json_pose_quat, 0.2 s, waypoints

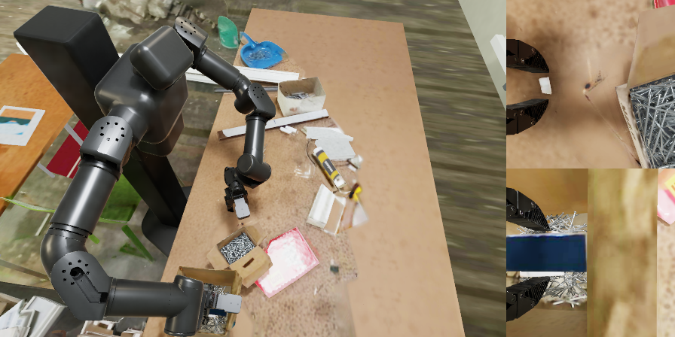R 271 -482 56, 0 1 -100, 13 -99 -1, 71. L 263 -77 17, 0 0 -100, -85 -53 0, 41. Camera 448 -538 1126, -13 52 -85, 97 24 0
{"right": {"position": [0.271, -0.482, 0.056], "rotation": [0.004, -0.998, -0.065, 0.000], "gripper": 0.071}, "left": {"position": [0.263, -0.077, 0.017], "rotation": [0.001, -0.874, 0.485, -0.002], "gripper": 0.041}}

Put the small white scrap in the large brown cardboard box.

{"right": {"position": [0.272, -0.482, 0.069], "gripper": 0.072}, "left": {"position": [0.263, -0.077, 0.022]}}
